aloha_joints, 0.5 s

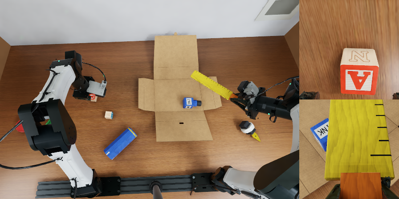R joints -38 89 68 -65 -52 -85, 300 -312 192, 52 59 -62, 76 -65 1, 20. L joints 7 120 93 -61 0 106, 403 299 56, 3 0 -100, -99 15 -3, 53. Camera 68 20 797, 37 -1 -93, -4 -100 -1
[0.122, 2.098, 1.624, -1.061, 0.004, 1.853, 0.53, -0.664, 1.550, 1.186, -1.136, -0.908, -1.491, 0.20]

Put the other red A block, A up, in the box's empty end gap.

[0.112, 2.147, 1.591, -1.018, -0.003, 1.852, 0.53, -0.664, 1.550, 1.186, -1.136, -0.908, -1.491, 0.16]
